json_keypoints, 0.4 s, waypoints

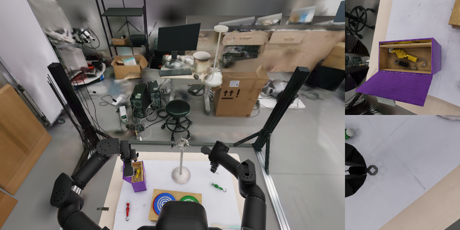R 559 -260 55, 0 -1 -100, 77 -64 0, 13. L 511 294 261, 32 6 -95, -20 98 -1, 16. Camera -75 20 1256, 71 2 -71, 2 -100 -1
{"right": {"points": [559.3, -259.5, 175.1, 546.8, -249.6, 55.0, 571.9, -270.6, 55.1]}, "left": {"points": [472.5, 287.3, 375.0, 507.2, 311.9, 261.3, 514.4, 276.2, 261.7]}}

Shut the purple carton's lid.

{"right": {"points": [560.4, -259.7, 184.9, 552.9, -253.9, 64.9, 568.3, -266.6, 65.0]}, "left": {"points": [412.0, 354.4, 383.4, 441.7, 370.5, 267.8, 445.9, 350.9, 267.9]}}
